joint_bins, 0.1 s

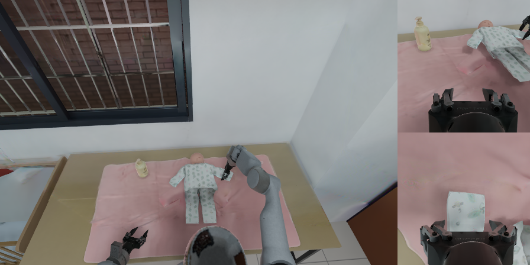R joints -157 -83 53 33 -90 15 52, 687 -168 59, 10 23 -97, -93 38 0, 90. L joints 128 -71 -73 -136 -29 32 31, 302 325 174, 77 -26 -58, -29 -96 4, 60. Camera -82 35 1307, 69 -3 -72, -4 -100 0

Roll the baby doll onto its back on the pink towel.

143 134 127 147 127 128 125 224 123 134 134 129 112 140 116 150
